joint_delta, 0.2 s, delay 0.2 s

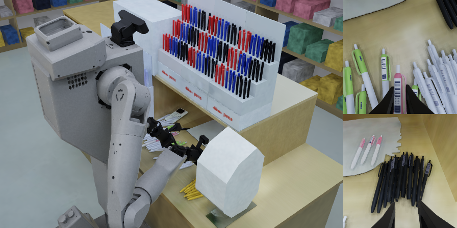R joints 34 -30 13 127 -32 -22 -33, 388 -230 105, 86 -5 -50, -6 -100 0, 27. L joints -8 28 -49 -121 45 44 -46, 348 -24 56, 59 -26 -76, -40 -92 0, 14. Camera -575 -1241 1306, 49 66 -56, 81 -59 0

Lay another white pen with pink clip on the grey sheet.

R500500500500500500500501 L545427536562523526473486
